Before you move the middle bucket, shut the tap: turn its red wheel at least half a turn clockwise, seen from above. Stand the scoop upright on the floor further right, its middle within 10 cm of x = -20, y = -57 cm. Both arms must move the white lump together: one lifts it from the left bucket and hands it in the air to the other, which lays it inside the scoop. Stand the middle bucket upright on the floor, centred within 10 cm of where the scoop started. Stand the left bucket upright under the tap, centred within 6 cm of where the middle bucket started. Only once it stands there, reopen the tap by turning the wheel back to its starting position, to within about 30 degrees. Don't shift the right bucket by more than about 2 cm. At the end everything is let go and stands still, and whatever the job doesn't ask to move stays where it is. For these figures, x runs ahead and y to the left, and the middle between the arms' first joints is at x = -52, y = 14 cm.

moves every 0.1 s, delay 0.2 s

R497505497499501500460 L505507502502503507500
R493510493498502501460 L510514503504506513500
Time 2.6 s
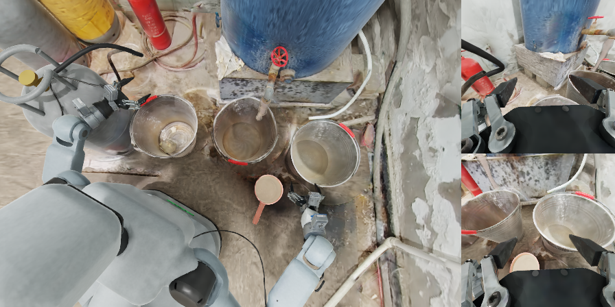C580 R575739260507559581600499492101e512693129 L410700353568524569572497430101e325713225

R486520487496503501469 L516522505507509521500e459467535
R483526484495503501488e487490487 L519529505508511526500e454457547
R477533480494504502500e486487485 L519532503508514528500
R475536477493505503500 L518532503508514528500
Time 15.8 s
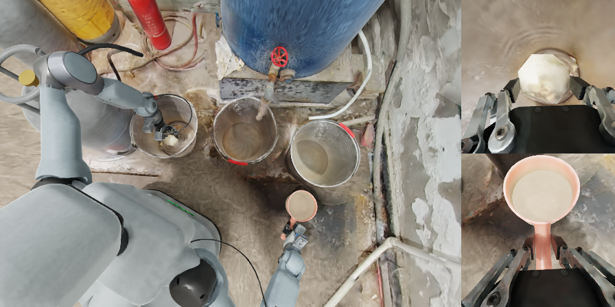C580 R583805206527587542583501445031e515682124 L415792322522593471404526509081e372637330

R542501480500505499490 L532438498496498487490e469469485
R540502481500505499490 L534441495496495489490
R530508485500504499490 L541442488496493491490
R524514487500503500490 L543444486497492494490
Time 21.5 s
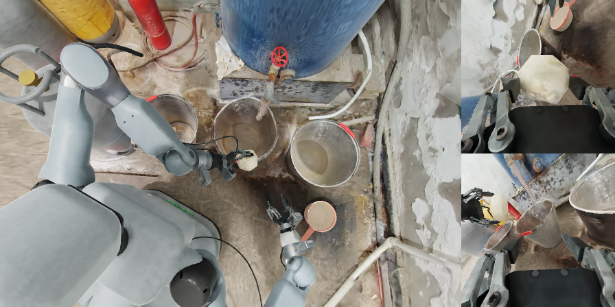C580 R539732250474532591585553505079e507674116 L517720280582556510451578460081e405623324

R457464532507490507500
R461471534506491505500
R469485533503494503500
R474494532502496502500
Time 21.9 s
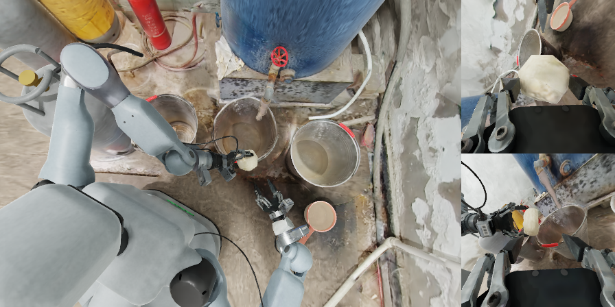C580 R523718263460520590577560521079e513676120 L517720280582556510451578460080e405623324

R479501530
R481503530
R484503527
R486502523e512512514
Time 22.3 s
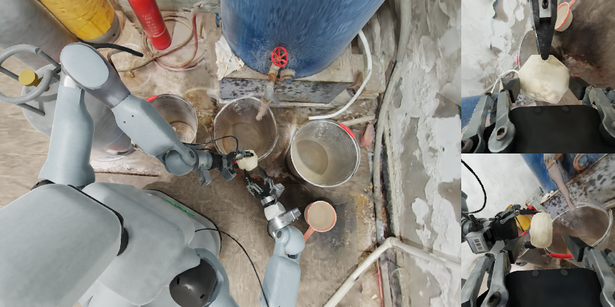C580 R515718276458518589576560524079e520679126 L517720280582556510451578460080e405623324

R492501513e505509508
R496500504
hold
hold
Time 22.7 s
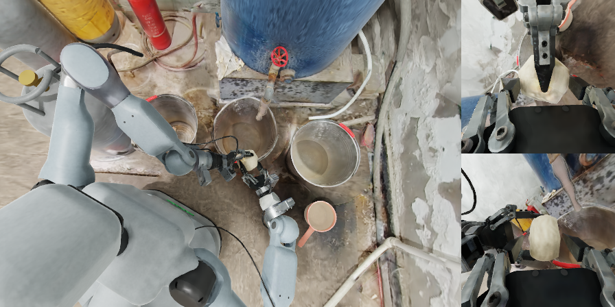C580 R511718282457517589576560525079e524682130 L517720280582556510451578460080e405623324

hold
R499500500500500500460
R499500500500500500460
R499500500500500500460
R500501500500500500460
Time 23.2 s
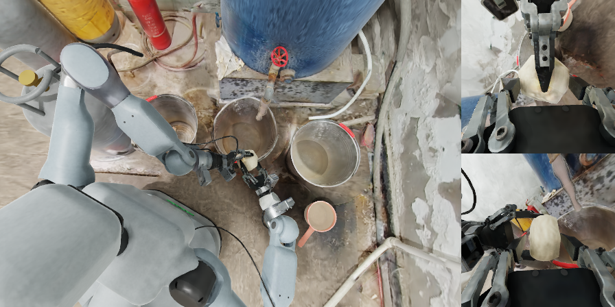C580 R511718282457517589576560525051e524682130 L517720280582557510451578460080e405623324

R500501500500500500460
R500500500500500500460
R500500500500500500460
hold
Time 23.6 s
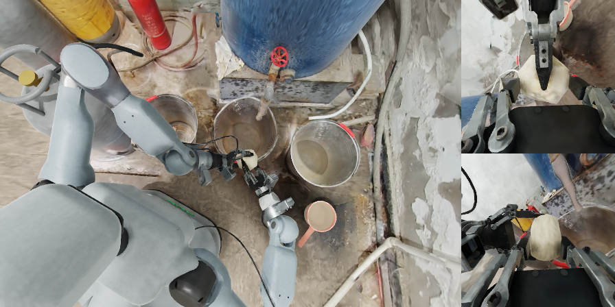C580 R511718282457517589576560525047e524682130 L517721280582557510451578460080e405623324

L500500500500500499522
L501500500500500499522
L500500499500500500519
L499501500500500501506
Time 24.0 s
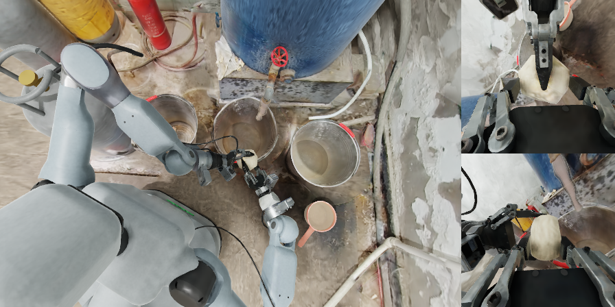C580 R511718282457517588576560525046e524682130 L517720280582556510452578461095e405623324

hold
hold
hold
R505498490 L494495499
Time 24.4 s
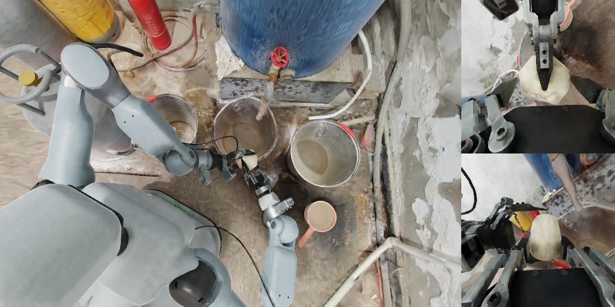C580 R511718282457517588576560525046e523682129 L517720280582556510451578460101e404623325

R510496480 L488491499
R521500467498503500490 L478486501499498500500
R529503459496505500490 L471483504498496501500e476473495
R539519462492511500490 L468483514496491503500e473468492
R545531469488516499490 L469486524495487505500
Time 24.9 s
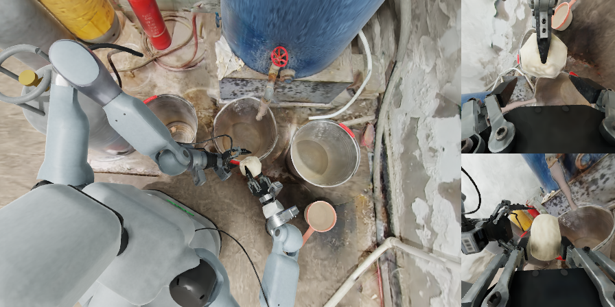C580 R518718270459519589576561522046e517679123 L509716281581557512452577457101e398619324

R547541475486519500490 L475492535492483506500
R547542479486520500490 L480496538491481507500e479478491
R546543479486521501490 L484500539491479506500e492477489
R545542478486521502490 L487501537492479505500
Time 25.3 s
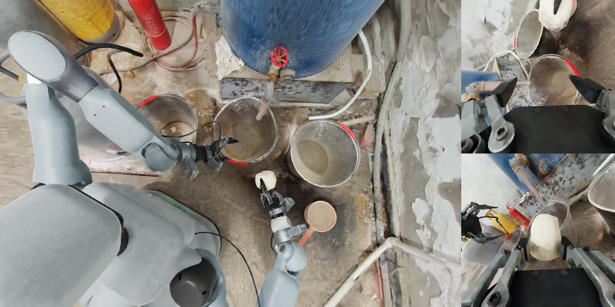C580 R537733260483536592578562490046e507677117 L498714293571567522457566438101e388611323

R546541477486522502490e496498498 L487509529491478504500
R546540477487522502490e501499500 L490511523490478502500e510495497
R544541475487521502490 L490520512489478501500e519497497
R545540475487522503490 L491522510491478500500
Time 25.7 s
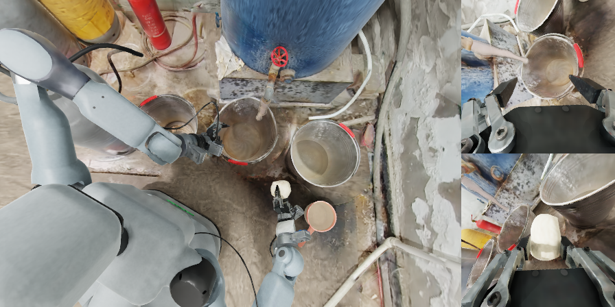C580 R556750250510554584568558454046e503678116 L492717304558575532476553419101e388608321

R546538475487523504490 L488527501490478499500
R545538475487522504490 L486527495490478498500
R546538475487520505490e523511515 L479526492489478500500
R547538475486518505490e531509519 L473524491489478501500
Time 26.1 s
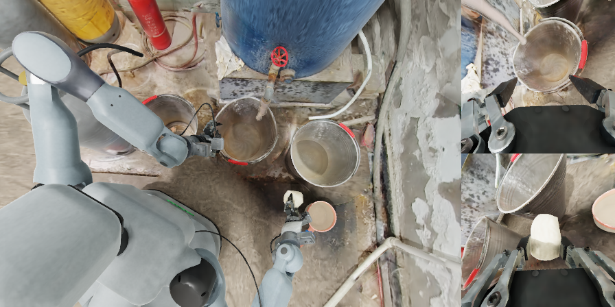C580 R575767239531570564545549425046e506683120 L486726307547579539506542409101e394612322

R549537473484516506490 L467520492490478502500
R548537472484516508490 L462519491490478503500
R550536472484515509490 L459516492490478504500e485519509
R550537472483514510490 L456516492489479504500e480517509
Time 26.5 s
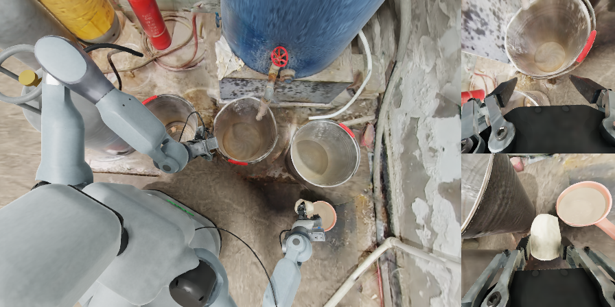C580 R593782228536585539520533408046e518688129 L473735304531586540535529411101e394620325

R547537473484513509490e545503544 L454515491489479504500
R545536476486511508490e538506546 L451514492490479505500
R536537480489508506490 L455512492491481505500
R528538487493506504490 L459510493492484505500
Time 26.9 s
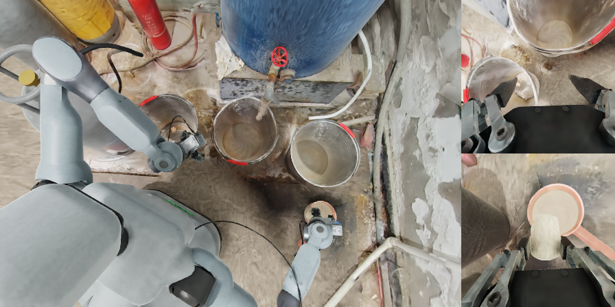C580 R611797218529595513500514401046e532692144 L454741301514593534560519422101e387625328

R517537493496504502490 L470508495494488504500
R513535496498502501490e508512528 L478506497496491503500
R511533499e508508526 L489503498498496501500
R511532498 L495502499e492508502
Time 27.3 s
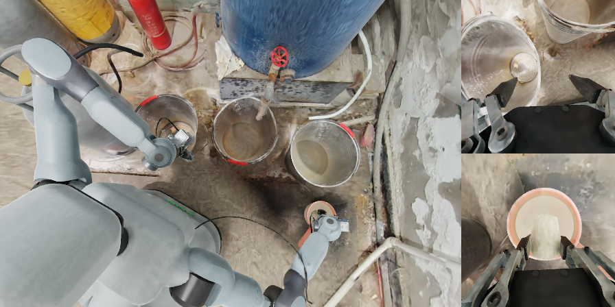C580 R619811216526596506495507400046e537699158 L442744298504596527572516432101e379628329

R508529499 L498501499e495508502
R506525499
R505513498
R502505498
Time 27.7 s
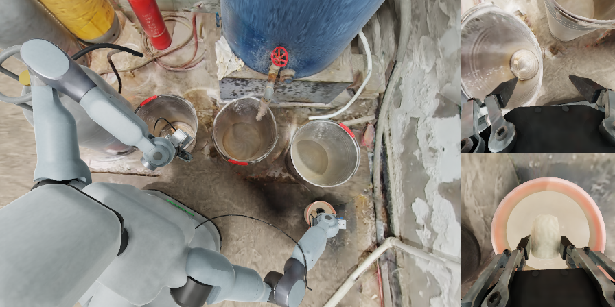C580 R622823216526596505495507400046e538703167 L441744298503596527573516433101e377630329

R500502498
R499502498
R499502498
R499502498
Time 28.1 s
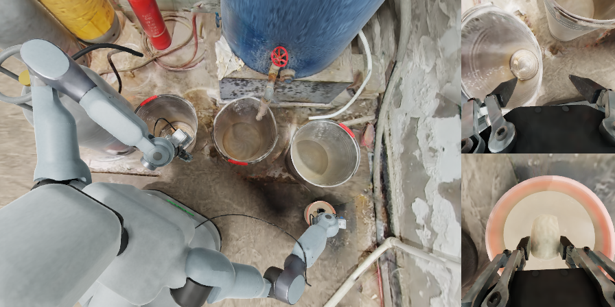C580 R623823216526596505494507400046e538704169 L441744298503596526573516433101e377630329

R499502498
R499501498
R499501498
R499501498
R499501499
R499501499
R499501499
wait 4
R499501499500500501527
R499501499500500501527
R499501499500500500524
R503496504501500499508
R504495505
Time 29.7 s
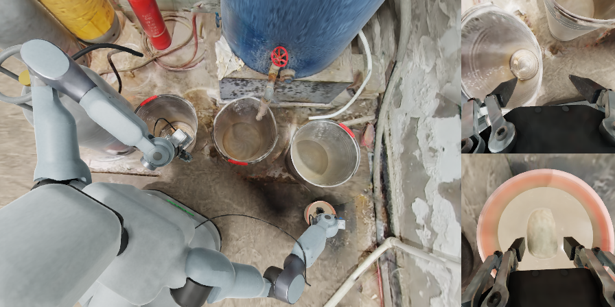C580 R622825214525597504494506400070e538704170 L441744298503596526573516433101e377630329

R504496504
R503497502
R502498501
R498488500
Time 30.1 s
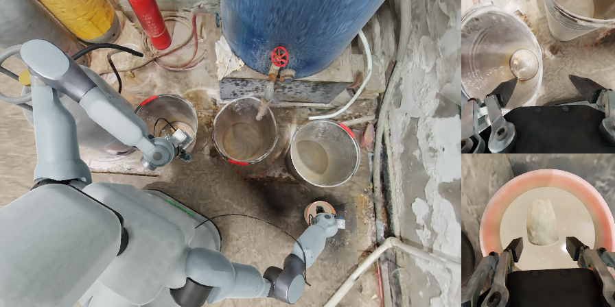C580 R622824216525597505494506400071e538704169 L441744298503596526573516433101e377630329

R494478499
R491462499
R486454501
R480449509502499498500e505461461
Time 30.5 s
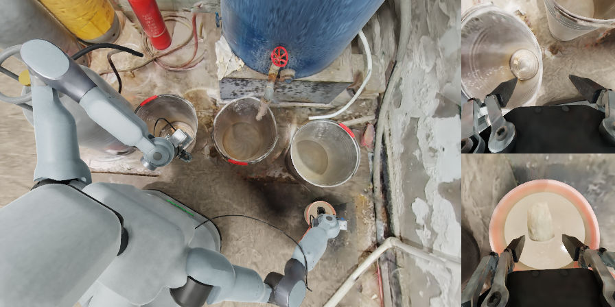C580 R620816214525597504493506400071e539699162 L441744298503596526573516433101e377630329

R473450516503498496500e505456463
R461457525505496494500
R452463533507496493500
R447467538508496492500
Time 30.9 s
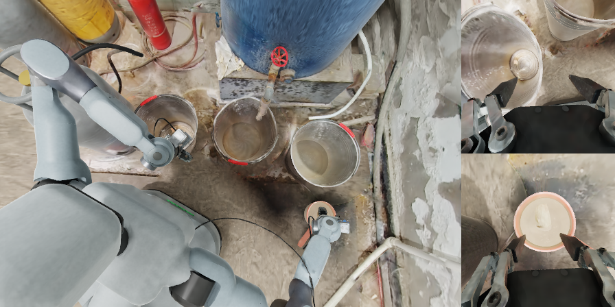C580 R613796219531595508493511401071e539686148 L441744298503596526573516433101e377630329

R447467540509497491500
R446468540509497491500e485501483
R446468540509497491500e484508486
R446468540510497492500
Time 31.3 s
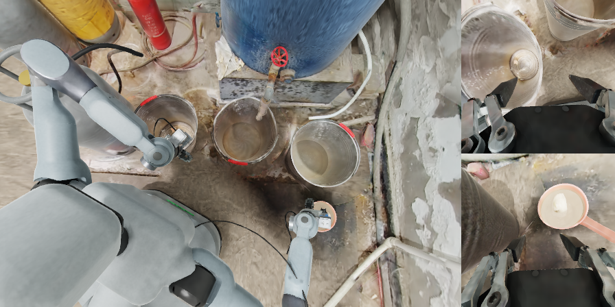C580 R594782233544588520499522403071e536679140 L441744298503596526573516433101e377630329

R448467541510496491500
R450467542510495491500
R452467544511495491500
R459463548512493489500e490526507
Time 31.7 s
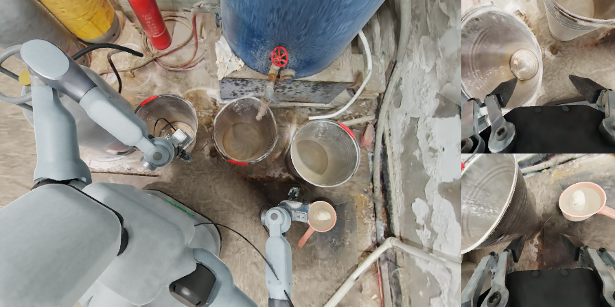C580 R576769248555577533507535406071e532683138 L441744298503596526573516433101e377630329

R461464549512491489500e489529510
R470463551513490488500
R477462553513488486500
R486462554513486485500
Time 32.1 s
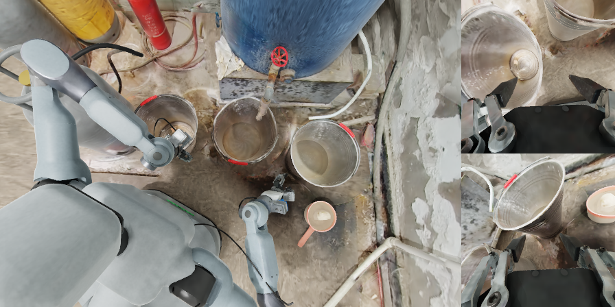C580 R563753268562559552526547416071e529692141 L441744298503596526573516433101e377630329

R492463555513484485500
R505465554513482483500
R512466553513481482500
R520469549511481482500e507505514
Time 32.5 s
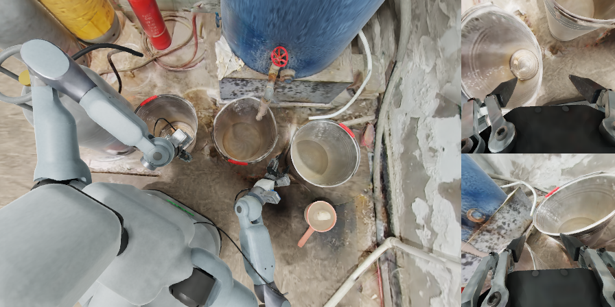C580 R559736291557531576556553436071e530697146 L441744298503596526573516433101e377630329

R523470547511481482500e507508518
R524469545510481483500
R521469545509480483500
R514465545507478484500
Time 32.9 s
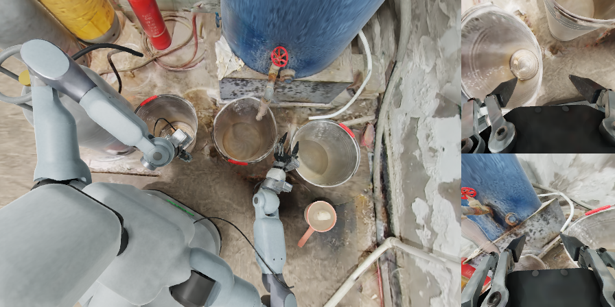C580 R565722312536504593583544466071e534698154 L441744298503596526573516433101e377630329

R512464544505478485500
R504459544504476485500
R500457544503475486500e518501555
R493454542501474487500e519495561
